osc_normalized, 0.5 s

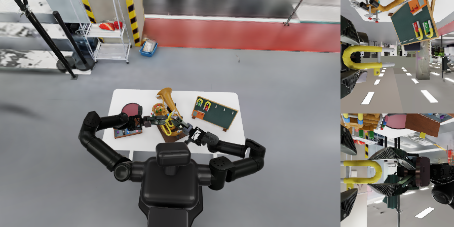R 411 15 289, 57 82 0, 0 0 100, 62. L 397 44 289, 15 -99 0, 0 0 100, 45. Camera -147 -10 1415, 47 3 -88, 5 -100 -1

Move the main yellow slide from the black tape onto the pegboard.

[0.041, 0.073, 0.001, 0.000, 0.000, 0.000, -0.23, 0.000, 0.000, 0.000, 0.000, 0.000, 0.000, 0.33]
